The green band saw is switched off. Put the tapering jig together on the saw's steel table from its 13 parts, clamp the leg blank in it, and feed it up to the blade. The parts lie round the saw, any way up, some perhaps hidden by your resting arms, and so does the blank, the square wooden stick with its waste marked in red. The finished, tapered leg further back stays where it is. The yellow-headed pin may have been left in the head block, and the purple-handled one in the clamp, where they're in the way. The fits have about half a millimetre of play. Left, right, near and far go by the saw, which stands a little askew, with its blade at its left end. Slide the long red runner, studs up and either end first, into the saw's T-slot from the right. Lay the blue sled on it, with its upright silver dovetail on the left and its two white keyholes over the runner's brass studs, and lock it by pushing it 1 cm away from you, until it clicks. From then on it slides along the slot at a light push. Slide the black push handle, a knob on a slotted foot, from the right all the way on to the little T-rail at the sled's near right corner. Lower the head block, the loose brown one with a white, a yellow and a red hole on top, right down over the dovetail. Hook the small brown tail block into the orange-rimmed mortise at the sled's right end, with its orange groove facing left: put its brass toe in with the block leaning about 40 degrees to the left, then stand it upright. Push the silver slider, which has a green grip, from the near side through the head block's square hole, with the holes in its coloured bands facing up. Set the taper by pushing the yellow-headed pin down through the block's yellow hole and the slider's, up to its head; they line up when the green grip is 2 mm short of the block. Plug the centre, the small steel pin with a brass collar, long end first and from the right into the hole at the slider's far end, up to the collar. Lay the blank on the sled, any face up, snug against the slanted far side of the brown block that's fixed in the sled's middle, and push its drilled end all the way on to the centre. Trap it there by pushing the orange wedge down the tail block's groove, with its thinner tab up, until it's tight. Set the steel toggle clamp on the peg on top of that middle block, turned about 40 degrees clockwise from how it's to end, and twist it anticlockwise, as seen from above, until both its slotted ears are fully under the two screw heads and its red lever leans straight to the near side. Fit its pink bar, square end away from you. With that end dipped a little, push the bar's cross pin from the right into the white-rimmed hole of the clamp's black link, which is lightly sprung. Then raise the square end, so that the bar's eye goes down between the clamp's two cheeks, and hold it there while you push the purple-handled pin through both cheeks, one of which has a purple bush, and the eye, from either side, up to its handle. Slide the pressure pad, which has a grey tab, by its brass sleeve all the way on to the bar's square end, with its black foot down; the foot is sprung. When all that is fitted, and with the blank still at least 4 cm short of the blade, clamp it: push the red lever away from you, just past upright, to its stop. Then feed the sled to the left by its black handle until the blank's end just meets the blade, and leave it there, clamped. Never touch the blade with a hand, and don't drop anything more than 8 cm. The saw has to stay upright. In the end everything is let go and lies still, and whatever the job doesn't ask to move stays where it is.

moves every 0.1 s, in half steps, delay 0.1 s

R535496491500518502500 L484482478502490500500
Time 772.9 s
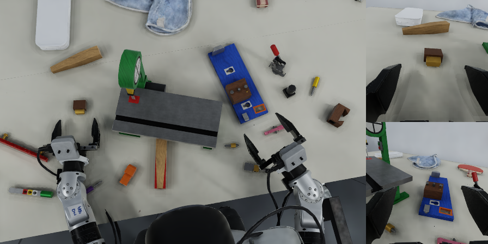C576 R549708300445497584584493554082e567705216 L437728309496517598600495505082e458714220

R568492483500536502500 L471464455503480503500
R608480475499558504500 L449442425507464506500
R627472475501570504500 L437418416515458507500
R637470474501578506500 L432402411520454511500
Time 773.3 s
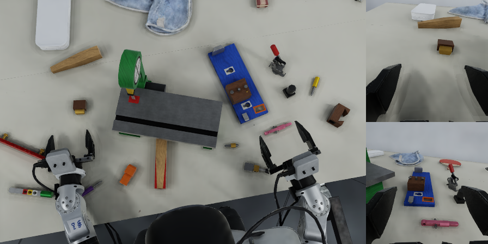C576 R565707296473498596596495527082e564703210 L430725296478520596597497523082e461714212

R637472474501582506500 L429406406518452510500
R638474472501582506500 L428410402516452512500
R636478469499582506500 L428412400516452512500
R639480466497582505500 L429416398516454512500
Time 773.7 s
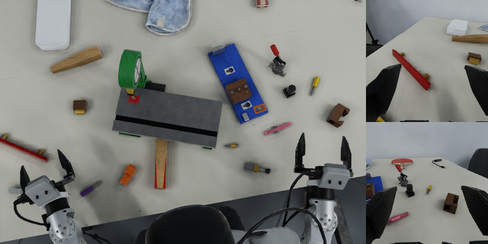C576 R588703290524498597597499476082e560702206 L417714278450514586586500550082e466712201

R639478464497582505500 L430422394516454512500
R629482464497572505500 L434430401514460511500
R619484463495562503500 L440436411512466511500
R576490474496538501500 L463454445508480508500
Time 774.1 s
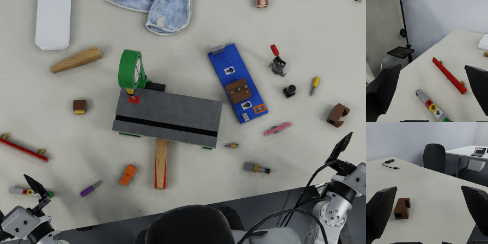C576 R609700285563500578578502437082e560704209 L406705261430507571571500570082e469710196

R539498482496520501500 L483470474506490508500
R512500491498506500500 L495480493505498505500
R507498497 L497482495505498505500
R504498499 L498482498505498507500
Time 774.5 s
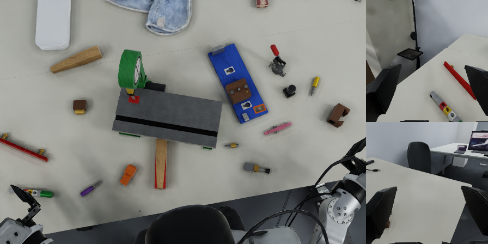C576 R613700283569502572572502431082e562705210 L404703258427506568568499573082e470710195

R504498499 L498482498505500507500
R502496498 L500486500
L500490500
L500494500
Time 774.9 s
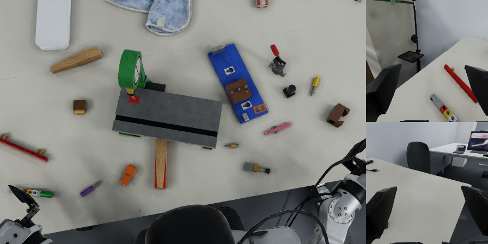C576 R614700282569501572572502431082e562705210 L404702257427503568568499573082e470710195

hold
hold
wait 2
L486508524501492486500
L475514546502486472500
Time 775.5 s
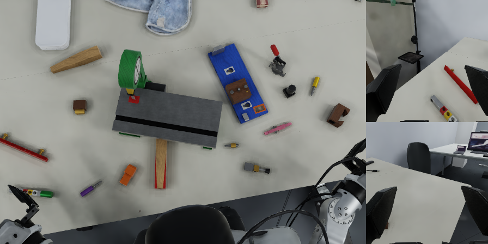C576 R614700283569501572572502431082e562705210 L403701258426503567567499574082e467711199

L472544570497478450500
L473572576489472438500
L486594581474472435500
L501602584462478434500
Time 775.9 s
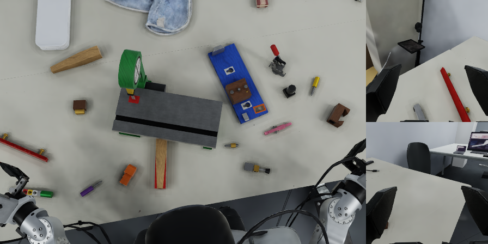C576 R614700282569501572572502431082e562705210 L397707272420526554550481584082e459713217

L518594582447484445462
L527584578437490451462
L529566562431494468460
L524552548429498480472
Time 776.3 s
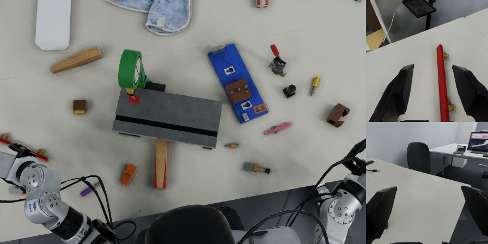C576 R614700282569501572572502431082e562704210 L400720286430563533537494593036e455708240

L513544532442500493485
L505538522455502500500
L503520515476502505500
L503498515490502506500
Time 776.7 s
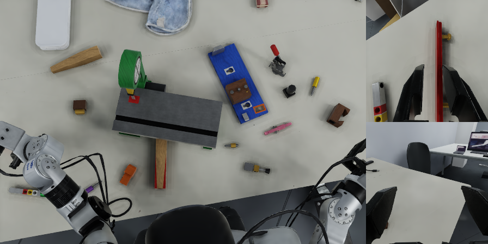C576 R614700282569501572572502431082e562704210 L401728289432573512537519591021e454702249

L503488515
L505486515
L506486518
L506486518
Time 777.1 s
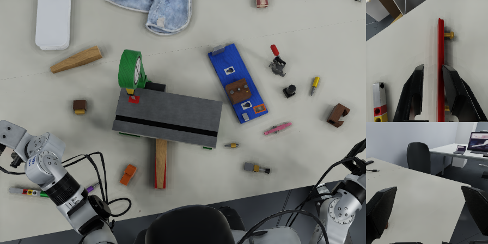C576 R614700282569501572572502431082e562704210 L401728289431572511536520591021e453701249

L505490513
L503494507
L501496504
L502498502
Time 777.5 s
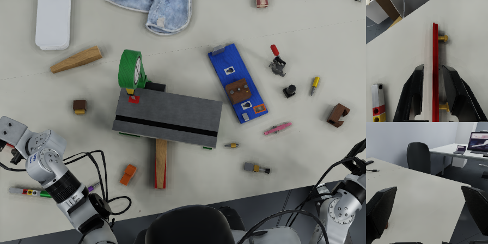C576 R614700282569501572572502431082e562704210 L401727290431571512537520591021e454700250

hold
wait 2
L493508505507500495500
L486516509512500494500
L481520510514500493500
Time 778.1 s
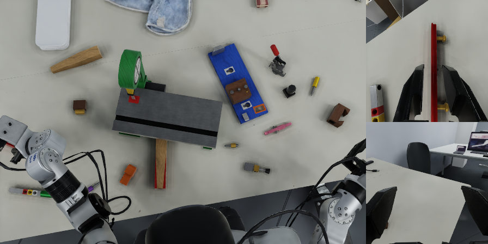C576 R614700282569501572572502431082e562704210 L401728292432572515538517591021e453700250

L485514503509498496500
L487512501
L487512501
L486512499
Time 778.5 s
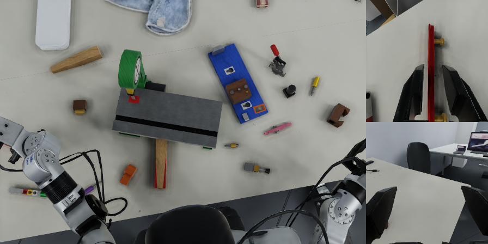C576 R614700282569501572572502431082e562704210 L399730292434573517538513592021e452700249

L485510501
L485508503
L485506503
L488504499500500500478
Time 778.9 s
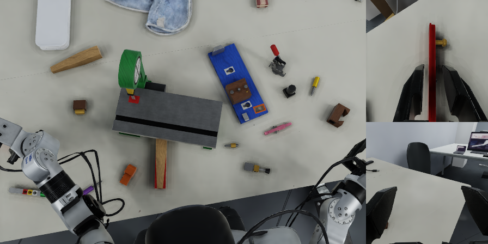C576 R614700282569501572572502431082e562704210 L397732293434573517538513592021e451699249

L492502498500500500478
L496500499500500500492
L498500500500500500492
L498500500500500500492
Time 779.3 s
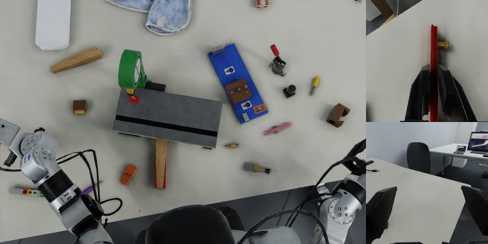C576 R614700282569501572572502431082e562704210 L397732293433573516538514592008e450698250

hold
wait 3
R474490506507486489500 L498492498
R448480511512472476500 L498482498
R421472513519454461500 L498474500
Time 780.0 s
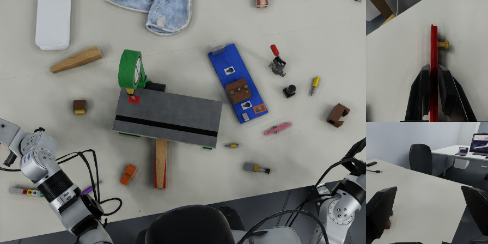C576 R610698283564495577577500436082e561704209 L397732293434573516538515591008e450698250

R406468516521444453500 L498470502
R400468514522440450500 L526458504514512503492
R399470512520438447500 L553448502525524506492
R402474508518440447490 L585434503541542511492
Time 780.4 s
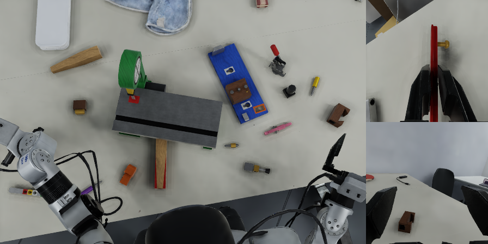C576 R595693286529471591592481465082e559704208 L400727292434571523543511590008e452701246

R402474508519440445490 L607428506548554513492
R406476507517440444485 L619430507550564515492
R408480506515442444489 L623432508548568515492
R409482502512444445485 L627440508544572514492
